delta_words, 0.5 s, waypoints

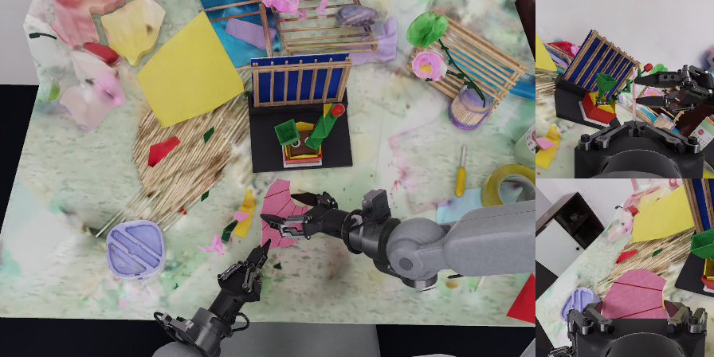R 20 1152 287, -73 58 37, 67 48 57, 88. L 0 1177 222, 52 11 84, 72 -58 -37, 2. Camera 1326, 0 96 28, 100 0 0

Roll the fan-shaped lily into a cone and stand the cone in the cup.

R right 23 up 41 near 8 tipaway 1 ccw 7 tipleft 4 close 39 L left 10 up 16 near 4 tipaway 2 cw 10 tipright 2 close 2
